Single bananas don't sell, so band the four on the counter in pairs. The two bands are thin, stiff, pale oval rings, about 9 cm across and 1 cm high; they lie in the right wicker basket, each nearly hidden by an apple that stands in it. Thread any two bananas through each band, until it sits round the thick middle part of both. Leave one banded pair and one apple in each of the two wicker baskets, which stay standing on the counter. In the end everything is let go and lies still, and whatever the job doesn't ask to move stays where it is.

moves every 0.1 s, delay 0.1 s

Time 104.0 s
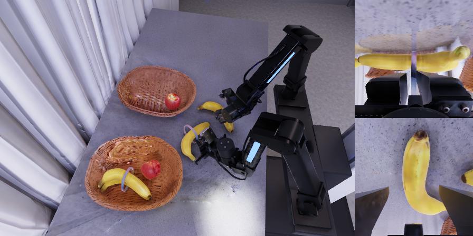C556 R557730408485592537407500463071 L521729378439542567426500432008

R494524505
R496513502
R498505501
R499502500500500500460
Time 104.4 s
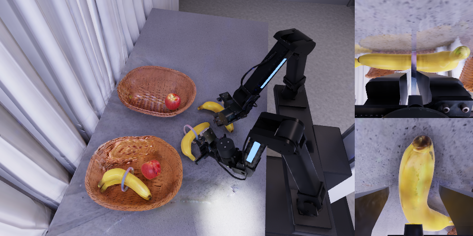C556 R556738410484592537407499462071 L521729378439542567426500432008

R499502501500500500460
R499501501500500500460
R499501500500500500461
R500501500500500500462
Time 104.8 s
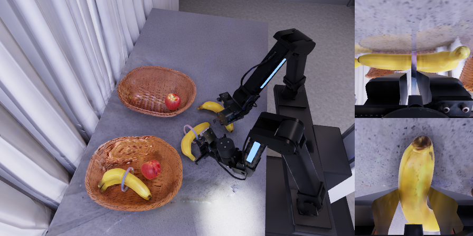C556 R556738410484592537407499463039 L521729378439542567426500432008

R500501500500500500463
R499501500500500500463
R499493500
R500485500
R501472500
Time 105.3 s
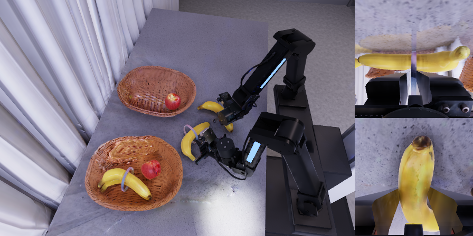C556 R555737410484592537407499463038 L521729378439542567426500432008

R501464501
R502468501
R504476501
R504487501
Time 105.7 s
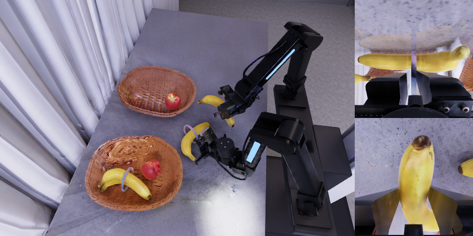C556 R555726410483592536407498463038 L521729378439542567426500432008

R502494500
R501498500
R501498500
R501498500
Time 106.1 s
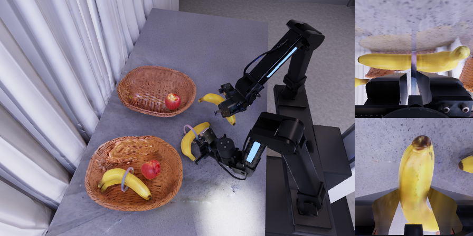C556 R555724411484592537407499463038 L521729378439542567426500432008

hold
hold
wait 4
R499500498500496500490
R498501496500492500490
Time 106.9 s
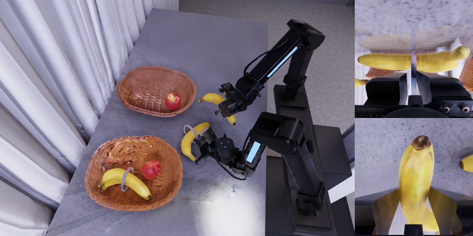C556 R556723411484592537407499462037 L521729378439542567426500432008

R495502493500485500490
R494503491500480500490
R493503490500478501490
R492503489500477501490
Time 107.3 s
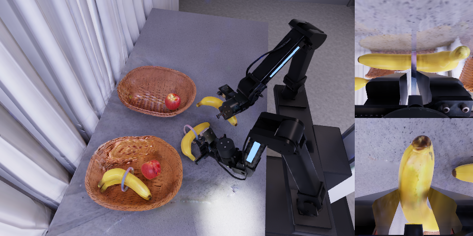C556 R554724408478592533416499446037 L521729378439542567426500432008

R492502489501477501490
R492502489500477501490
R492503488500477500490
R492503487500477500490
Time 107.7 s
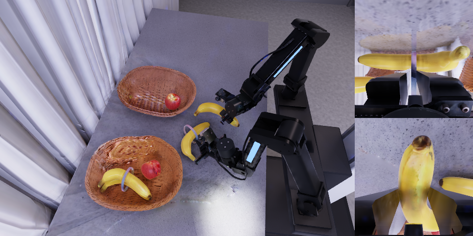C556 R552725405470591527434500425037 L521729378439542567426500432008

R492503487499477501490
R492502487499477501490
R485501482499482501490
R479501478499488501490
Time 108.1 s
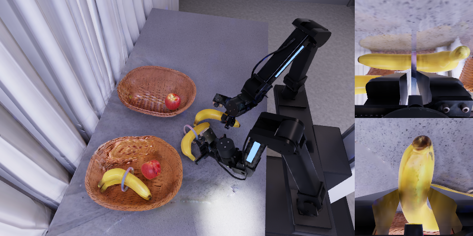C556 R550725401464591519456501410037 L521729378439542567426500432008

R480501483499488501490
R484500489499485501490
R486500494499483500490
R486500496499483501490
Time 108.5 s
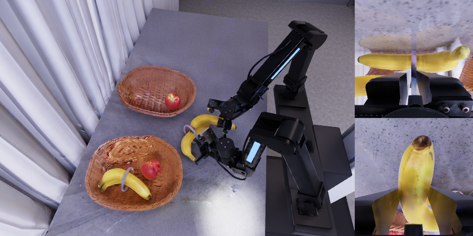C556 R544725397461591513471501404037 L521729378439542567426500432008

R486500496498482501490
R487500495498482501490
R487500495499482501490
R487500494499481501490
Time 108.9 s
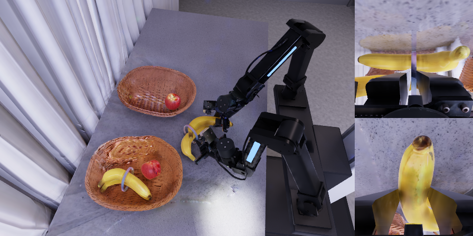C556 R540725397460592505490501400037 L521729378439542567426500432008

R486500494498481501490
R485499493498481502490
R484499492498481502490
R483499491498481502490
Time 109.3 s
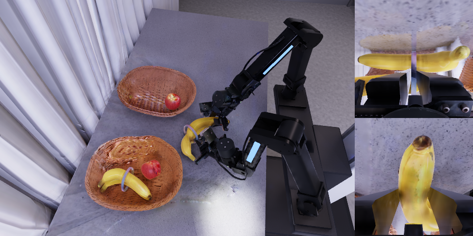C556 R536726397461592497512501401037 L521729378439542567426500432008

R483499491498482502490
R483499491498482502490
R483499490498481502490
R483499490498481501490
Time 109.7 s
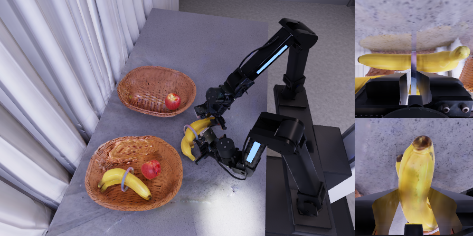C556 R531726395462592489532502405037 L521729378439542567426500432008

R484499490498481501490
R485499490498481501490
R485500489498481501490
R485500488498481501490
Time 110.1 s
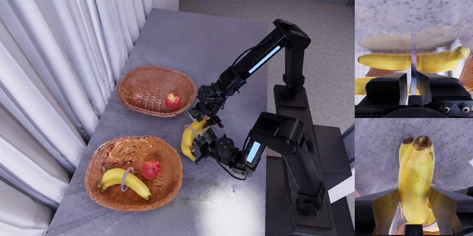C556 R525725394465592482551502414037 L521729378439542567426500432008

R488503489498484501490
R491507490498487500490
R495505492497492500517
R497502494497495501517
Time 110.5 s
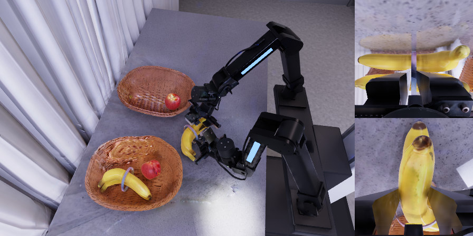C556 R521727392469592477564503423038 L521729378439542567426500432008

R499501495497497501513
R499501495497498501500
R498501495497498500500
R498500495497498501500
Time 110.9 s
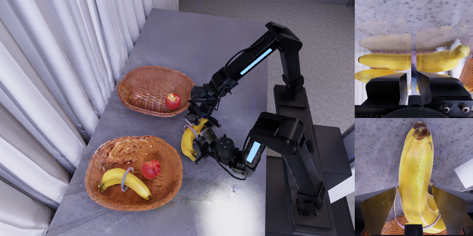C556 R521727391469592476566502425052 L521729378439542567426500432008

R499500496
R499508498
R499513498
R500516499
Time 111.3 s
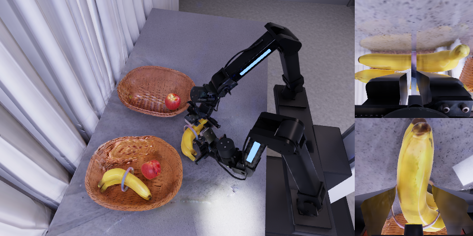C556 R520729390468591474567502426052 L521729378439542567426500432008

R500510500
R499507500
R499507500
R500509500
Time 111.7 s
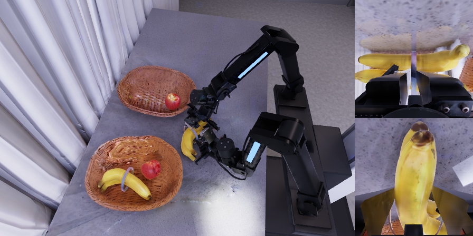C556 R520732390468591473567502426052 L521729378439542567426500432008

R500509500
R500509500
R500509500
R500506500
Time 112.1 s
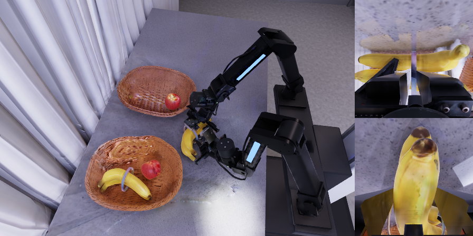C556 R520736390468591474567502426052 L521729378439542567426500432008

R500502500500500500460
R500501500500500500460
R500501500500500499461
R500501500500500499462
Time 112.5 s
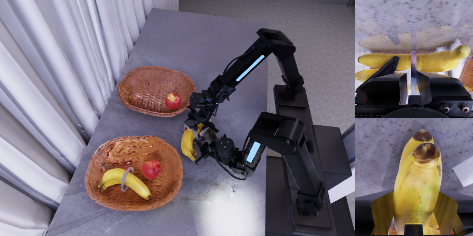C556 R520736390469591474567502426038 L521729378439542567426500432008

R501501500500500500463
R501501500500500500463
hold
hold
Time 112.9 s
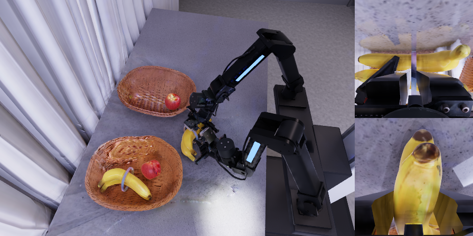C556 R520736390469591474567501426038 L521729378439542567426500432008

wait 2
L500500499501500500522
L500500500501500500522
L499498500501500501515
L495490502502500503500
L496491502502500503500
